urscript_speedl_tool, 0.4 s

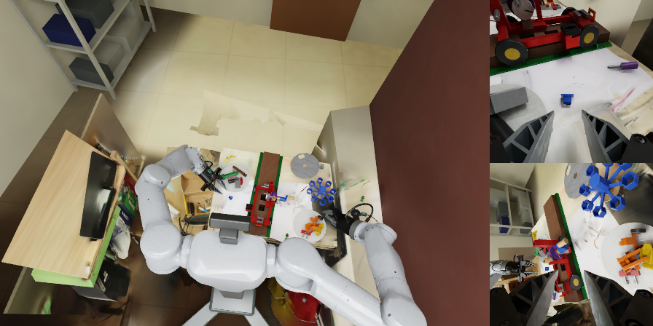R 361 1137 376, -48 67 57, 55 74 -40, 27. L -85 1314 554, 65 63 -42, -54 0 -84, 29. Camera 1355, 2 88 48, 100 -2 0

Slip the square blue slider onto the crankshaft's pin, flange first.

speedl(in_tool([0.000, 0.000, 0.000, 0.00, 0.00, 0.00]), a=5) # right
rq_move(171) # right
speedl(in_tool([0.004, -0.002, 0.029, -0.02, -0.02, -0.02]), a=5) # left
rq_move(162) # left
